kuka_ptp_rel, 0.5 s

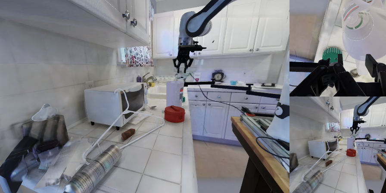R joints -21 -8 -10 -131 -12 133 49, 448 -300 277, 7 -20 -98, 95 32 0, 44. Camera 420 592 309, 32 -92 -24, -95 -32 -2

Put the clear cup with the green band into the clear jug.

PTP_REL {A1 -0.33, A2 3.26, A3 -1.39, A4 7.28, A5 5.87, A6 -9.40, A7 -4.92}
GRIP(87.6)
